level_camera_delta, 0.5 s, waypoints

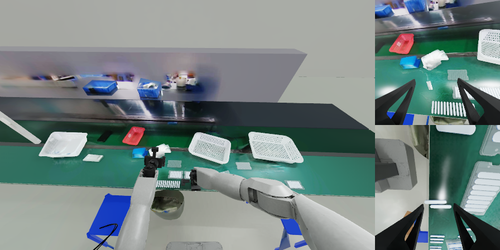R 57 984 330, 0 100 1, -5 -1 100, 62. L -222 764 446, -7 61 79, 99 12 -1, 89. Base. Camera 1014, 0 70 71, 100 0 0

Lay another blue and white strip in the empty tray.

R500503495499500500501 L500500500500500500499 B500500500
